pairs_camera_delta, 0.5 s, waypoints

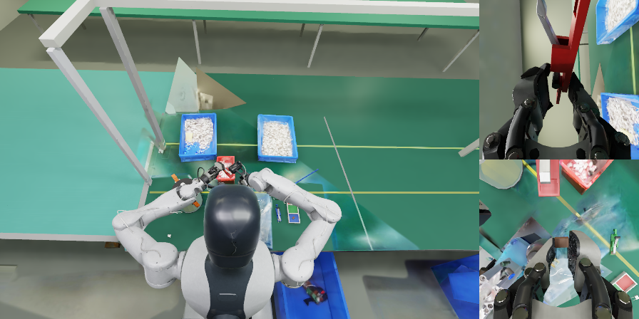R 7 125 1218, -41 13 90, 71 -57 41, 16. L -104 40 1255, 71 -59 39, -6 50 86, 19. Camera 1408, 2 -55 -84

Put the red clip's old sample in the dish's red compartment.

R: position x=+171 y=+53 z=+101 rotation rx=-3.2 ry=+3.5 rz=-2.1 grip=-16 | L: position x=+0 y=+0 z=+0 rotation rx=+0.0 ry=-0.1 rz=-0.1 grip=-12
